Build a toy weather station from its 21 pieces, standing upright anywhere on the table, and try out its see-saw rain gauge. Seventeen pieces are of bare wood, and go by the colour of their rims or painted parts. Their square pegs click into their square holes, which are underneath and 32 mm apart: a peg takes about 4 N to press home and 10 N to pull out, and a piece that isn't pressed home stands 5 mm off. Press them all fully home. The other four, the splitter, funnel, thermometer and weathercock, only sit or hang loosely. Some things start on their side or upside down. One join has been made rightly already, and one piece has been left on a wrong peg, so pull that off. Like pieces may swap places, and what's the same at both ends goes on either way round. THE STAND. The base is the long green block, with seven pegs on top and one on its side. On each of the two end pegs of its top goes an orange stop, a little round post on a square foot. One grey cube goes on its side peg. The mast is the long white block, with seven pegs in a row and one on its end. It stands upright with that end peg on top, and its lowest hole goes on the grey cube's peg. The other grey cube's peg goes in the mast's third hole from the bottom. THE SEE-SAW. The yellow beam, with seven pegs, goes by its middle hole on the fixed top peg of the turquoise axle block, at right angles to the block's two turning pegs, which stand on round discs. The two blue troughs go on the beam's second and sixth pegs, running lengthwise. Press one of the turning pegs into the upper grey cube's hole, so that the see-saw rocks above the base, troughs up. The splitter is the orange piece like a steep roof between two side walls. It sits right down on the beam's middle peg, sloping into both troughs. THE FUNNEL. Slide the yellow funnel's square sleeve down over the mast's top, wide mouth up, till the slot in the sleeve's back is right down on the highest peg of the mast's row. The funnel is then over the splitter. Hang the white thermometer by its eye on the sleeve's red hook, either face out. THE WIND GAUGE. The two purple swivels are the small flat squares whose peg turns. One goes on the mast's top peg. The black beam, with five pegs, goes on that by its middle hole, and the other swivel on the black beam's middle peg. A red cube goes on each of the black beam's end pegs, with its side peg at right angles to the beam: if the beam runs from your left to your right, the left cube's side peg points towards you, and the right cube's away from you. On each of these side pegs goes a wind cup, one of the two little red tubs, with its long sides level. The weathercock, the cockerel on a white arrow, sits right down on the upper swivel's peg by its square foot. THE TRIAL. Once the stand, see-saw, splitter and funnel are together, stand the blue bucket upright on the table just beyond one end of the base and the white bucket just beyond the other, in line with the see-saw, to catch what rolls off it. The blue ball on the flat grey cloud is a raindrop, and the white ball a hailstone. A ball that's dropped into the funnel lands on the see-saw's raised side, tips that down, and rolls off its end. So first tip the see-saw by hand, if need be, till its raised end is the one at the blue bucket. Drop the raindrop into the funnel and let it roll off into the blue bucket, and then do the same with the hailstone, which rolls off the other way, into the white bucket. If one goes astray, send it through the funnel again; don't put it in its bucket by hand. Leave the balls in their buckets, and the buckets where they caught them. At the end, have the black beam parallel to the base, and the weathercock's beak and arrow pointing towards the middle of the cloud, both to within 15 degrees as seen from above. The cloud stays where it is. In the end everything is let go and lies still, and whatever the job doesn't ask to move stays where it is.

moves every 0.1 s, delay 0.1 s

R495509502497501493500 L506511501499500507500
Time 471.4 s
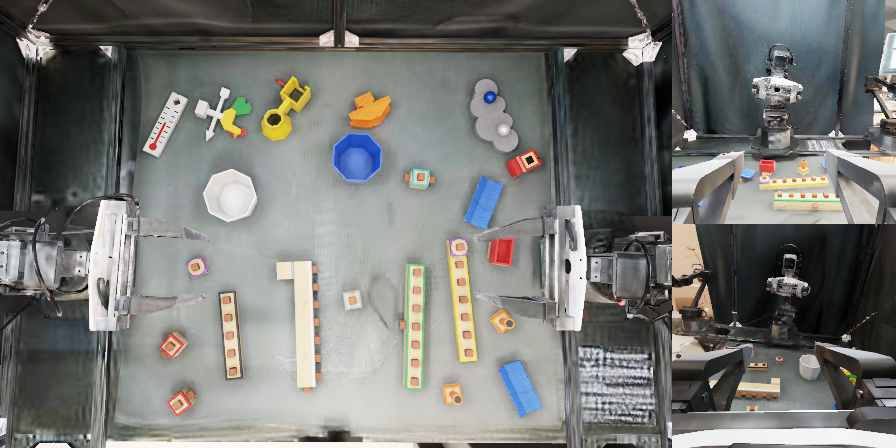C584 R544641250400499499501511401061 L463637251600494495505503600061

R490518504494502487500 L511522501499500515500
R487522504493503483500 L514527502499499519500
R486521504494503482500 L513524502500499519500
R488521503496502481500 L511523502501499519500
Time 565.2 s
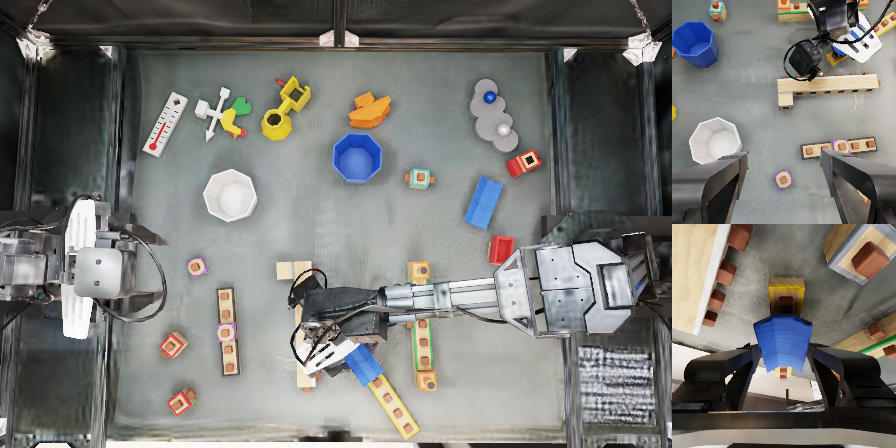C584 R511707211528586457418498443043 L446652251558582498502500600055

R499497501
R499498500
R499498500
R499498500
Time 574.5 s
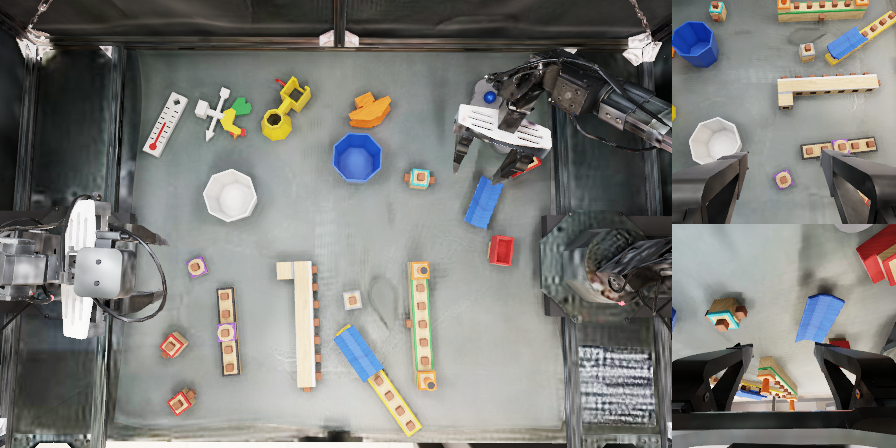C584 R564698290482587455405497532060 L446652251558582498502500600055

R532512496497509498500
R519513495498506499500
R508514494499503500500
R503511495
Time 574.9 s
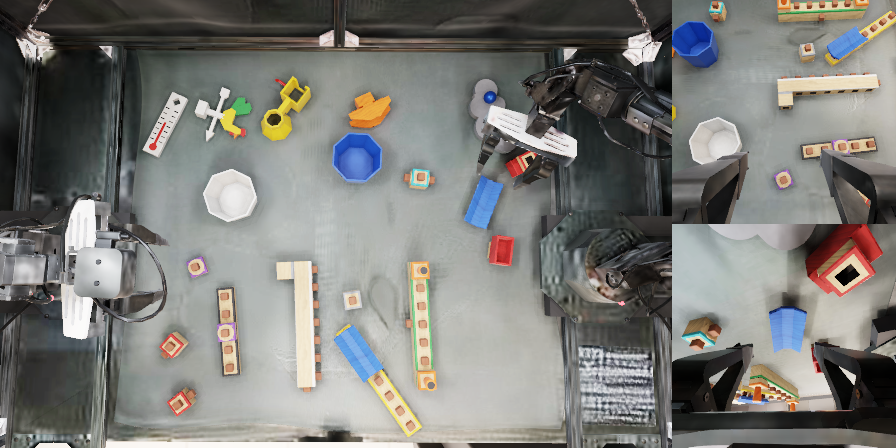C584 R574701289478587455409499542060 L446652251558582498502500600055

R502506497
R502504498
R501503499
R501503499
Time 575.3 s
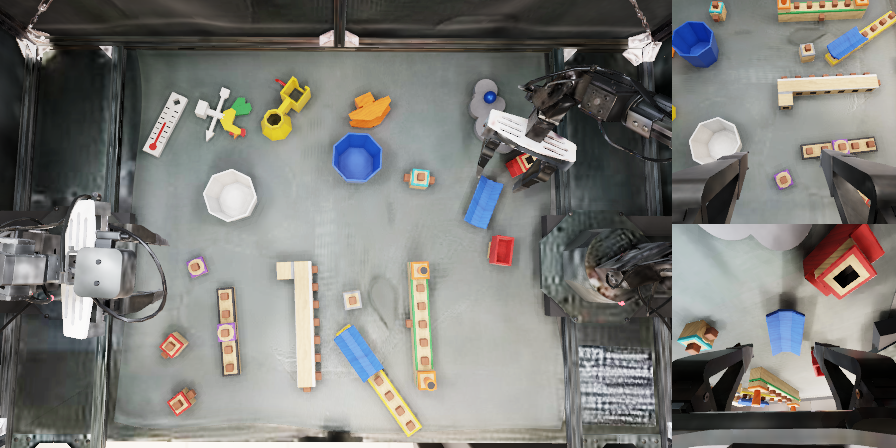C584 R574703289478587456409498542060 L446652251558582498502500600055

R502503499
R502503499
R501502500
hold
hold
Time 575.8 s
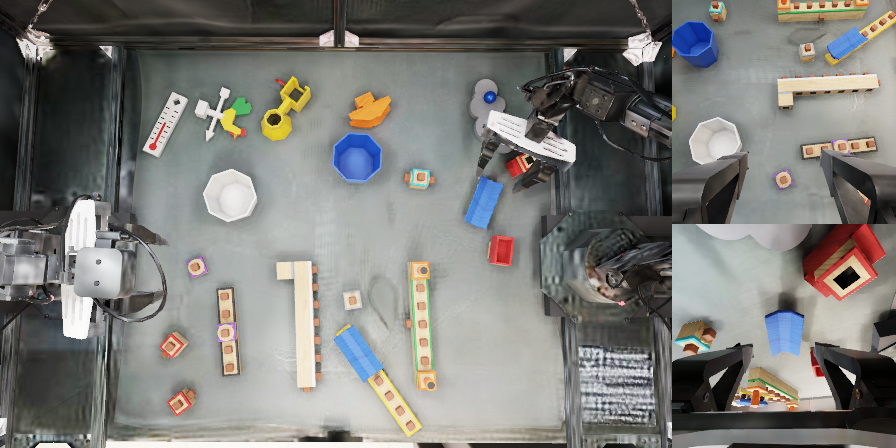C584 R574703288478586455409499542060 L446652251558582498502500600055

hold
hold
R499507497
R497514493500500499500
R495521487
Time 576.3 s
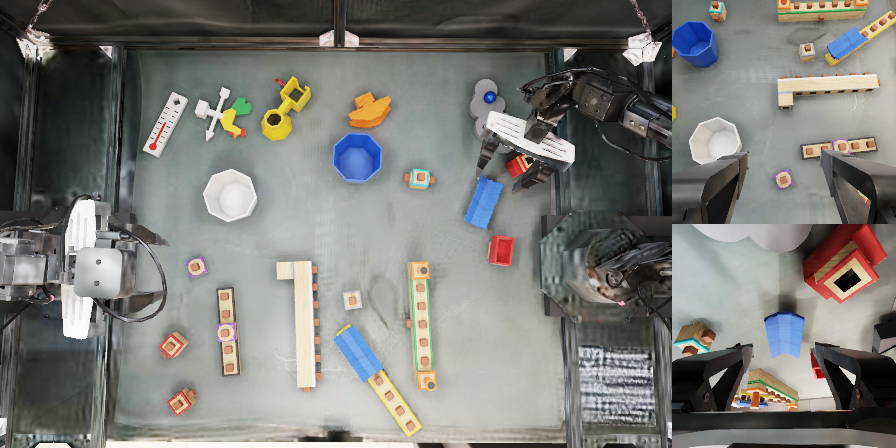C584 R574705288478586455409499542060 L446652251558582498502500600055

R493524484
R494519486
R495514490
R497508493
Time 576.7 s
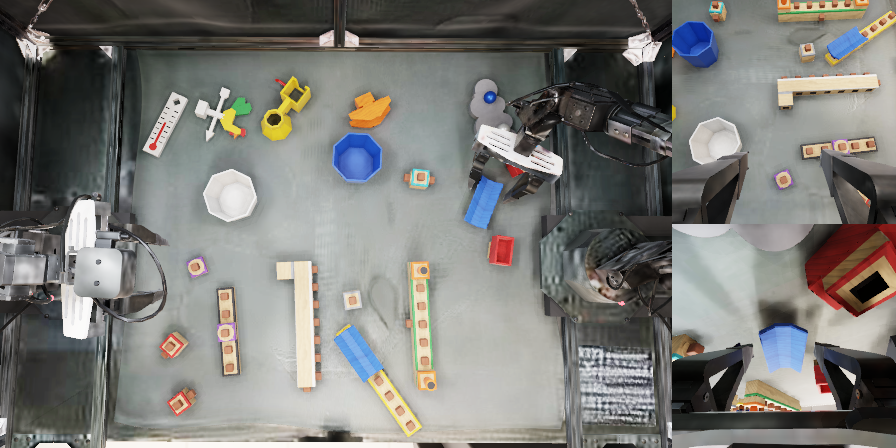C584 R572712285478587455410499543060 L446652251558582498502500600055

R499504495
R499501496499498500470
R499501496499498500470
R499501496499499500482
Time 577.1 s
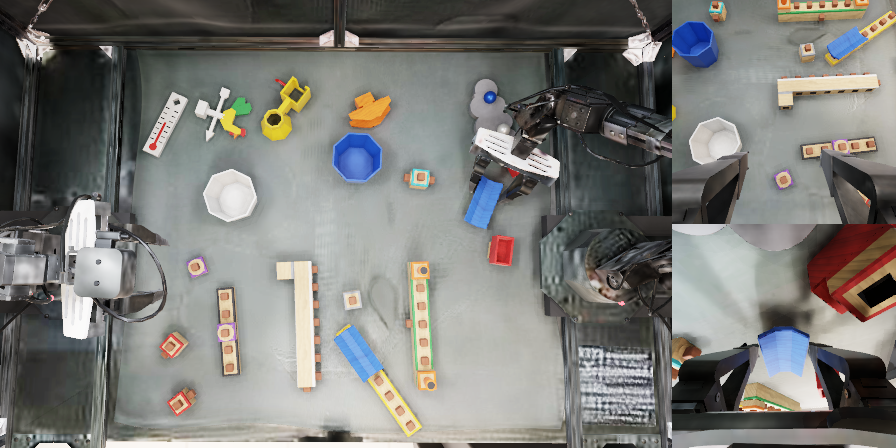C584 R572713284478587455410499543046 L446652251558582498502500600055

R499500497499499500488
R499500497499499500488
R499500498500499500488
hold
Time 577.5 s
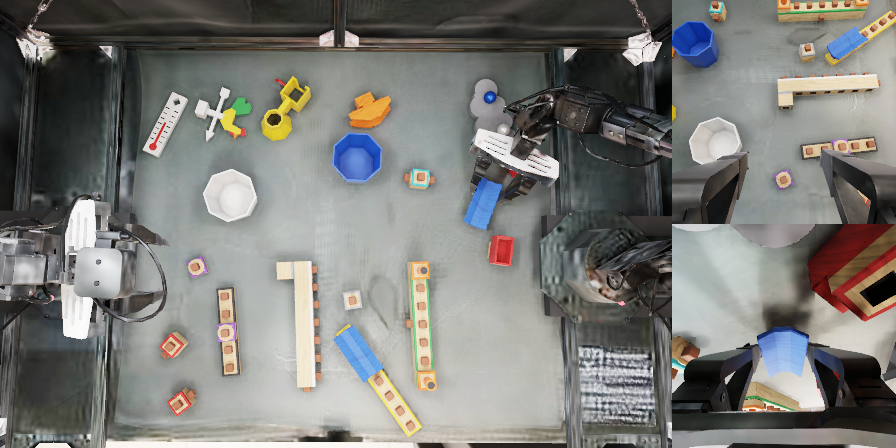C584 R572713284478586454409500542043 L446652251558582498502500600055

hold
hold
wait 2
R499491505502500501490
R496482509503500502490
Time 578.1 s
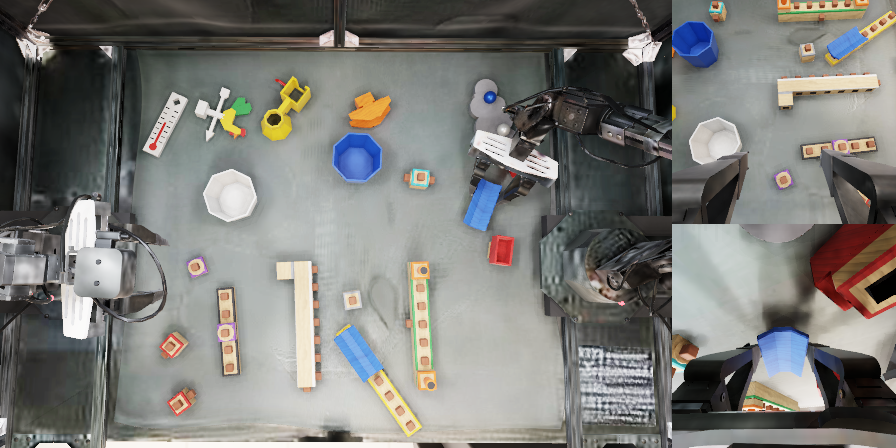C584 R572713283479586454409500541043 L446652251558582498502500600055

R491473509504499502490
R486468511505499503490
R473468508507495504490
R463471505508491505490
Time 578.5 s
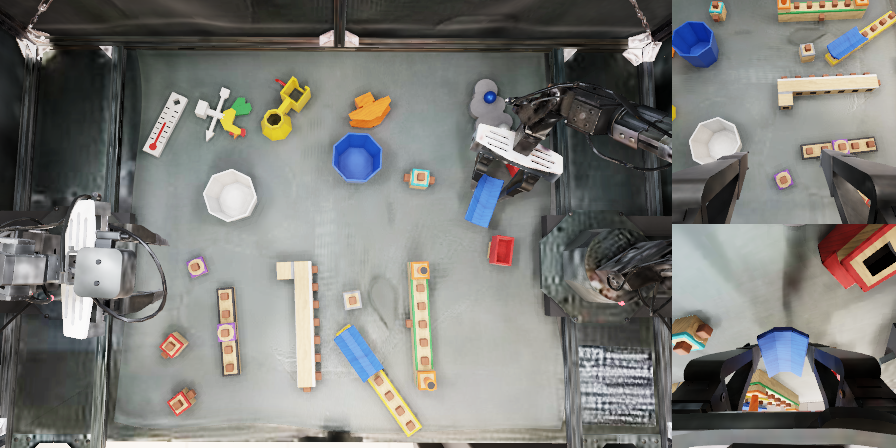C584 R569706284478587457408496539043 L446652251558582498502500600055

R448469499508487507490
R439466495508485508490
R434466485507483508490
R433468476506483507490
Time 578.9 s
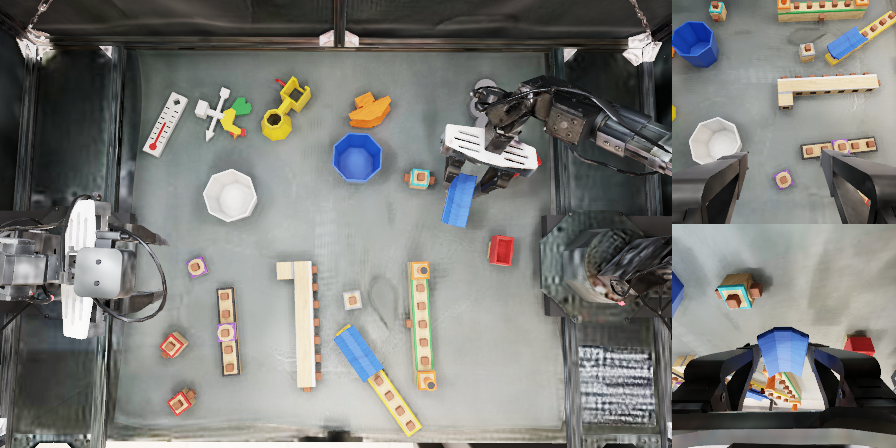C584 R553696283479589460403487523043 L446652251558582498502500600055

R437472465504483506490
R440475459503483506490
R446480451501483505490
R451483445500484503490
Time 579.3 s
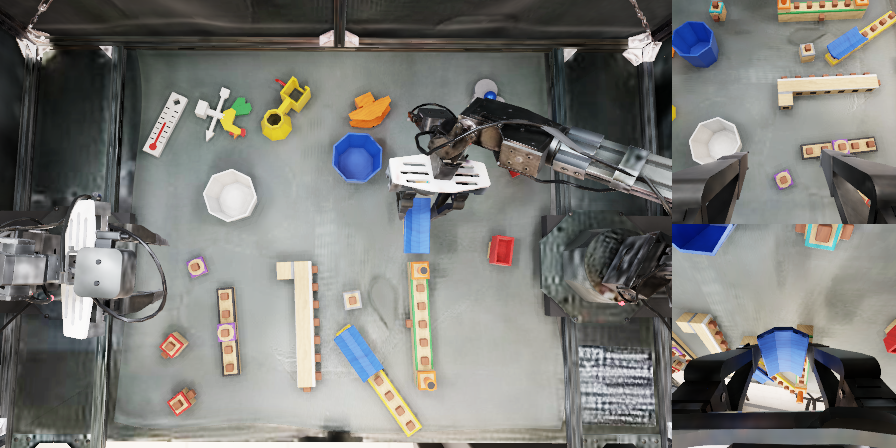C584 R532688269482590459402481500043 L446652251558582498502500600055

R458486439499484502490
R464489434499484501490
R472494431498484500490
R478496429498484499490
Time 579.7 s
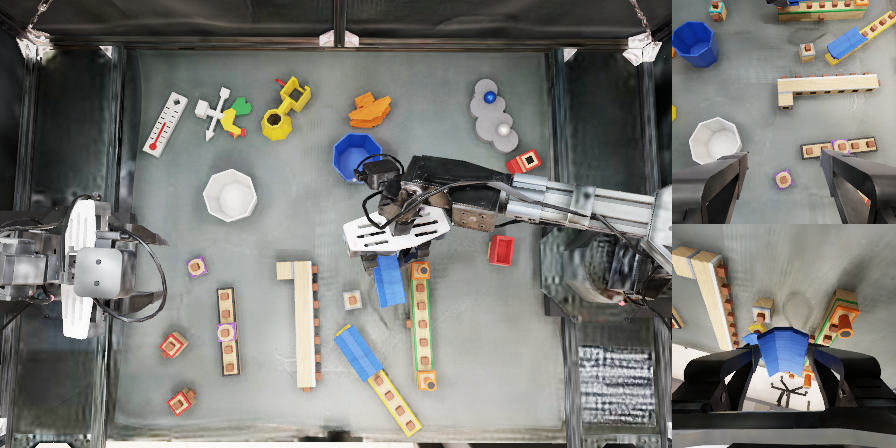C584 R520686247492589455404481480043 L446652251558582498502500600055

R486500428498485498490
R491502427498485497490
R499506427499486496490
R504507428499486495490
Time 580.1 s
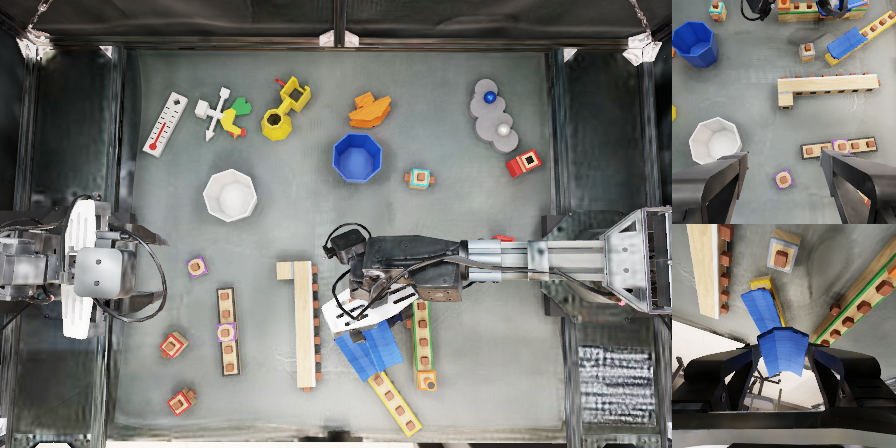C584 R517689222506588453409486462043 L446652251558582498502500600055

R510509433500487495490
R513510439500488494490
R513511450500490495490
R514512458500492495490
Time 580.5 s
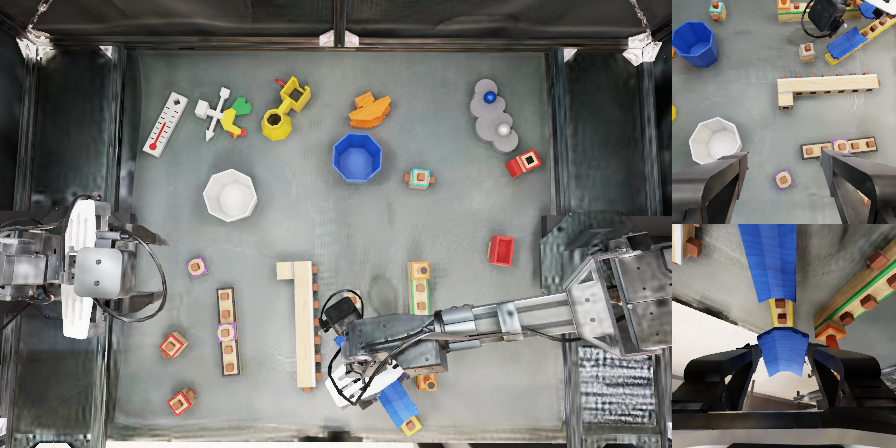C584 R523695199522587456415495447043 L446652251558582498502500600055

R510514472501495497490
R507516481
R502513489
R501511494
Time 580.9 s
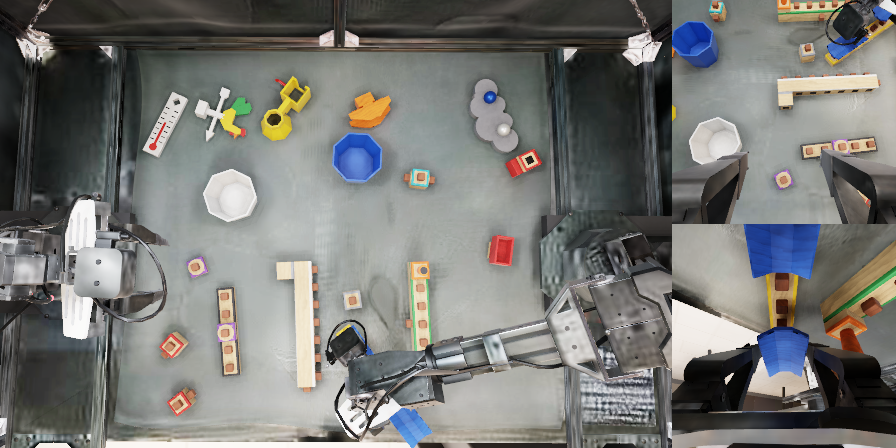C584 R528702190530586459419500441043 L446652251558582498502500600055

R500505496
R499500497
R499496497
R499496497
